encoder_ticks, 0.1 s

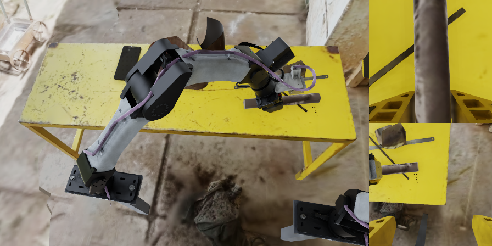R joints -8 78 84 -75 -6 -15, 287 -331 256, 37 6 -93, 15 -99 0, 73. L joints -51 138 106 -31 13 23, 328 -148 22, 11 -49 -87, -97 -23 1, 30. Camera -114 -9 728, 42 16 -89, 18 -98 -9
1960,2930,3005,1195,1977,1876,73,1471,3616,3249,1698,2200,2308,30

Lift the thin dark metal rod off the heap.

2006,2957,2943,1275,1955,1815,64,1486,3492,3128,1714,2202,2317,0
